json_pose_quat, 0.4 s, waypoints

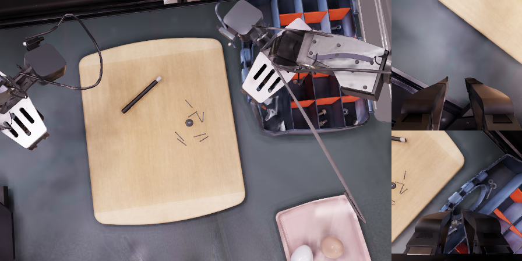R 233 -125 97, 22 18 -96, 69 -73 2, 11. L 194 293 123, 0 0 -100, -82 -57 0, 21. Camera 14 24 888, 15 -2 -99, -14 -99 0
{"right": {"position": [0.233, -0.125, 0.097], "rotation": [0.042, -0.919, -0.367, -0.136], "gripper": 0.011}, "left": {"position": [0.194, 0.293, 0.123], "rotation": [0.002, -0.887, 0.463, 0.001], "gripper": 0.021}}

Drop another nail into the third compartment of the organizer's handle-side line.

{"right": {"position": [0.198, 0.006, 0.085], "rotation": [0.032, -0.943, -0.297, -0.148], "gripper": 0.012}, "left": {"rotation": [0.003, -0.887, 0.463, 0.002], "gripper": 0.022}}
